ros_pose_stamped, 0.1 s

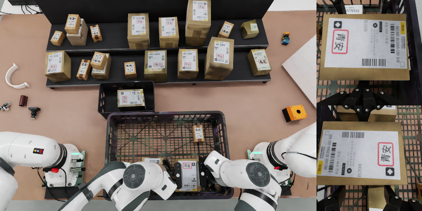R -87 -154 125, 1 29 -96, 100 1 1, 71. L -91 -23 120, 0 -38 -92, -100 -1 1, 0. Camera -90 32 1040, 34 0 -94, -1 -100 -1
right_pose: {position: {x: -0.0866, y: -0.1541, z: 0.1252}, orientation: {x: -0.695, y: -0.703, z: -0.107, w: 0.102}}
right_gripper: {position: 0.0707}
left_pose: {position: {x: -0.0912, y: -0.0232, z: 0.1199}, orientation: {x: 0.697, y: -0.690, z: 0.136, w: 0.139}}
left_gripper: {position: 0.0000}

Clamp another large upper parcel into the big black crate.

right_pose: {position: {x: -0.0875, y: -0.1425, z: 0.0957}, orientation: {x: -0.695, y: -0.702, z: -0.109, w: 0.111}}
right_gripper: {position: 0.0714}
left_pose: {position: {x: -0.0844, y: -0.0525, z: 0.0990}, orientation: {x: 0.688, y: -0.690, z: 0.158, w: 0.159}}
